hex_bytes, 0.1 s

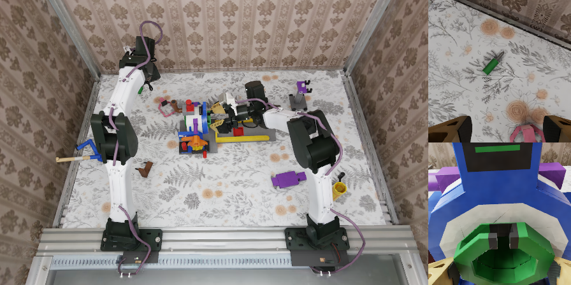R -31 828 564, -97 24 -4, -4 3 100, 62. L -298 783 735, -29 77 56, 89 0 46, 52. Camera 948, -3 87 49, 100 3 0

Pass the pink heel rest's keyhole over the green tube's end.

8008008007F2802802C4F78E8388168127DA7D0708
